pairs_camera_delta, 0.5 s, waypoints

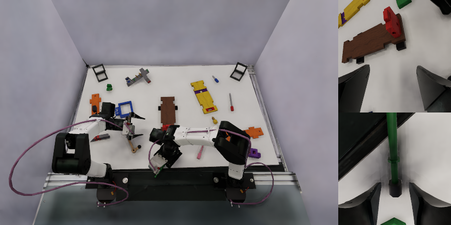R 9 220 966, -13 65 75, -79 -52 31, 46. L -139 71 963, 95 10 29, -9 99 -6, 78. Camera 961, -1 -51 -86

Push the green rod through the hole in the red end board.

R: position x=+0 y=-2 z=-1 grip=-46 | L: position x=+0 y=+0 z=+0 rotation rx=-0.1 ry=+0.1 rz=+0.0 grip=+1
